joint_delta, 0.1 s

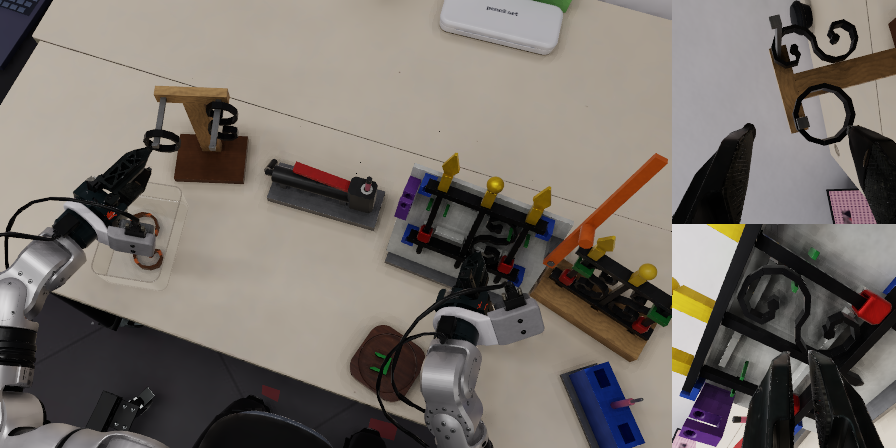R joints -29 -23 19 -30 82 -7 -70, 363 -128 147, 94 -6 -33, -32 -48 -82, 11. L joints 3 68 19 11 34 -35 -5, 340 321 177, 95 -26 -17, -10 24 -97, 55. Camera 75 -34 922, 34 12 -93, 32 -95 0

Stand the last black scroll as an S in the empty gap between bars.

L495458494510302472447485
